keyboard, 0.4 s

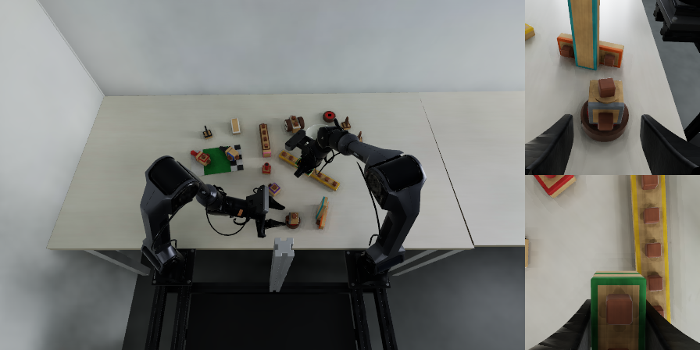R 146 858 503, -20 97 12, 66 4 75, 31. L 55 869 325, 86 50 -1, -1 0 -100, 51. Camera 934, 0 88 48, 100 0 0

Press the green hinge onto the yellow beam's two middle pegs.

R> d14 f4 w27 k5 q3 x31
